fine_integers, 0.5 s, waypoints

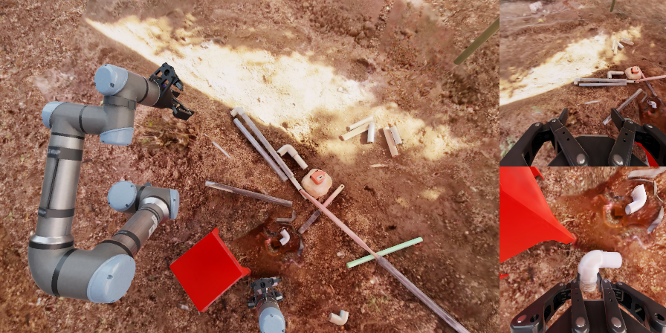R 227 -229 71, 6 16 -99, 92 -40 -1, 35. L 375 446 457, 49 0 -87, 1 -100 1, 88. Camera 260 -91 1320, 18 25 -95, 81 -58 0
22695,-22930,7078,-25401,-16630,-2130,3455,37506,44579,45692,30365,251,7958,8759

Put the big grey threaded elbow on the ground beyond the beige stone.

24412,-23162,10336,-25387,-16623,-2157,4,37507,44581,45695,30365,251,7959,8760
